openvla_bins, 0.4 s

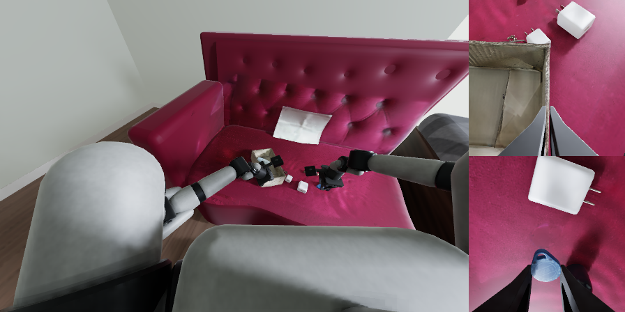R 414 142 652, 0 70 72, 21 -70 68, 26. L 180 108 670, 69 38 62, 22 71 -67, 3. Base. Camera 634, 0 -69 -72

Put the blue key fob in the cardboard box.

96 97 133 127 114 123 0 128 128 128 128 128 128 0 128 128 128
